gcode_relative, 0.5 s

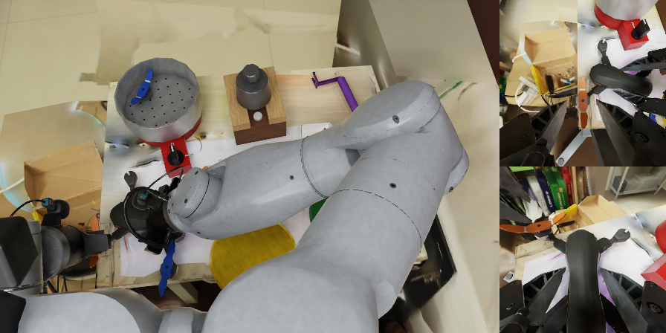R 304 38 25, 23 58 -78, 93 -36 1, 56. L 251 134 77, 37 0 -93, -1 -100 0, 47. Camera -19 -193 876, 44 3 -90, -8 -99 -7

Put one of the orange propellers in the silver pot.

T1 G91 G1 X0.0 Y0.0 Z0.0 A0.0 B0.0 C0.0 S40.8
T2 G91 G1 X1.2 Y-0.7 Z-15.0 A0.1 B-0.2 C0.5 S48.2
